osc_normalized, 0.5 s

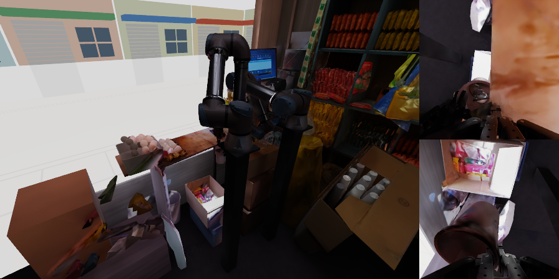R 303 87 -65, 8 65 -76, -98 -8 -16, 9. L 378 89 16, 0 0 -100, 100 8 0, 1. Camera -638 843 717, 73 -48 -48, -55 -83 0

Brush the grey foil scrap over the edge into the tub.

[0.000, 0.000, 0.000, 0.000, 0.000, 0.000, 1.00, -0.005, -0.001, 0.111, 0.000, 0.000, 0.000, 1.00]
